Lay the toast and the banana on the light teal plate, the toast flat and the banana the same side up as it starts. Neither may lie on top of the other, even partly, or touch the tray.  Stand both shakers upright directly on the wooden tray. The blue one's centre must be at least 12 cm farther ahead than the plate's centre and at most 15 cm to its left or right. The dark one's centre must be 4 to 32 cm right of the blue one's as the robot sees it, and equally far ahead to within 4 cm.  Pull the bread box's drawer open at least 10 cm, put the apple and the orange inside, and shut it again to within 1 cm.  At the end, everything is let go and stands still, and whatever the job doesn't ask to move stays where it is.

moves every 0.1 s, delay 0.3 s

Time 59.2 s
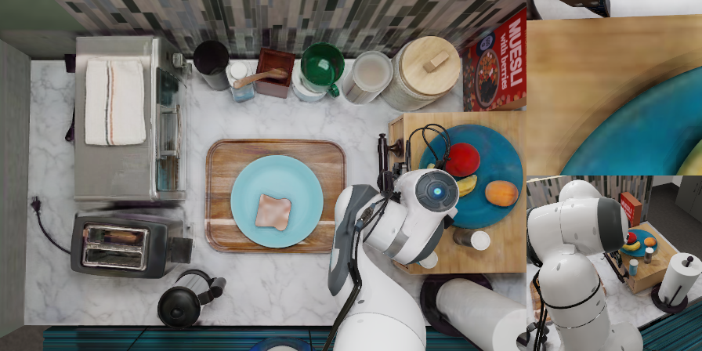C587 R582756250514599499502499400088e518616169

R470501499
R461499499
R462499499
R467499499
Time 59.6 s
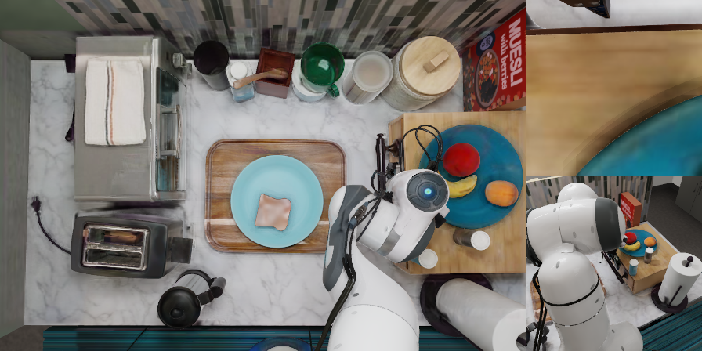C587 R577758250514599500502499400088e517617170

R478499498
R481499499
R483499499
R481499499
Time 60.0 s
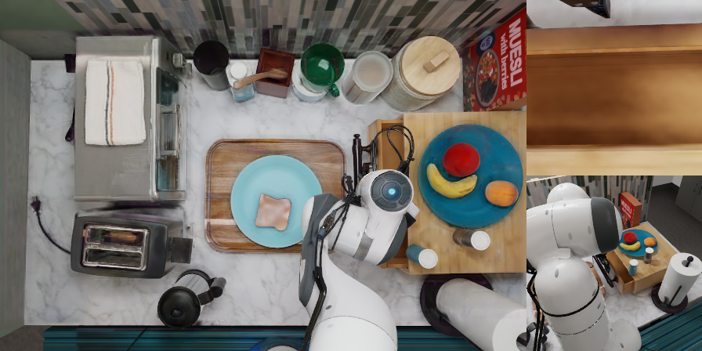C587 R563758250514599500502499400088e513614167

R484499499
R489499499
R490499499
R490499499
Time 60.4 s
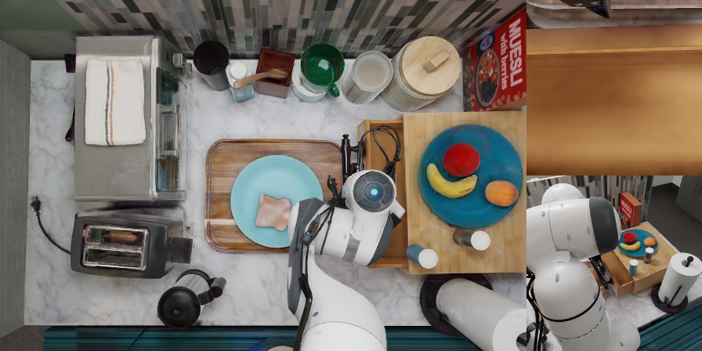C587 R556758250514599500502499400088e512613165

R490499499
R491499499
R491499499
R493500500
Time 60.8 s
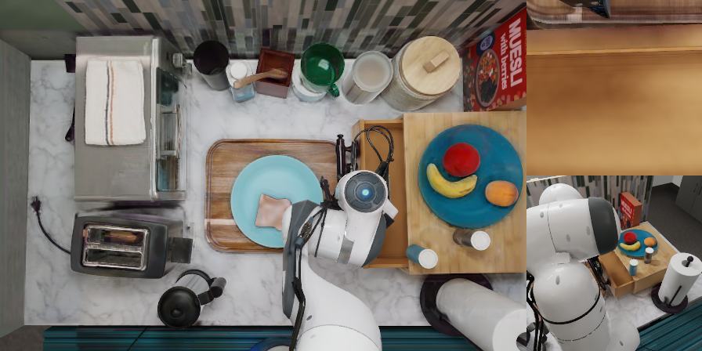C587 R553758250514599500502499400088e511612164

R496500500
hold
hold
hold
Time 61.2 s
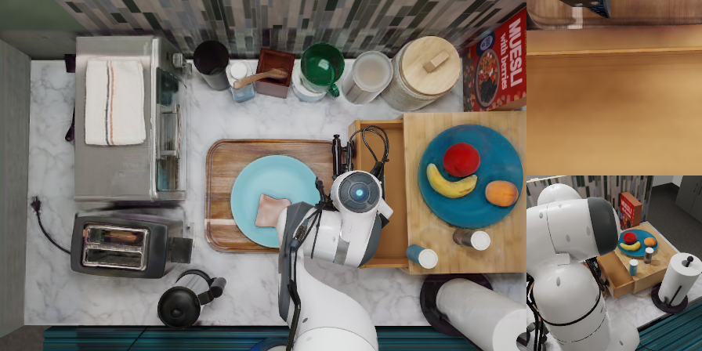C587 R550758250514599500502499400088e511612163

hold
hold
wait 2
R502491499
R503482500
